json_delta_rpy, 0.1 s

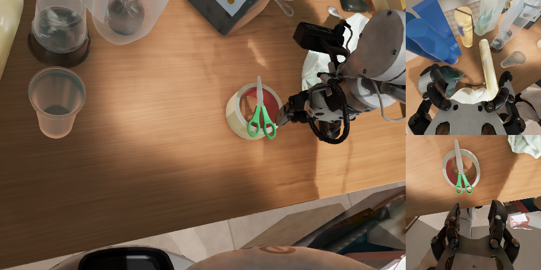R 326 -167 115, 0 0 -100, -9 -100 0, 69. L 355 438 274, 75 -32 -59, -39 -92 0, 120. Camera 128 212 690, 27 -33 -90, -8 -94 32

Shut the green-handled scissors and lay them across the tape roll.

{"right": {"position": {"x": 0.6, "y": -12.9, "z": 5.4}, "grip": 0.62}}
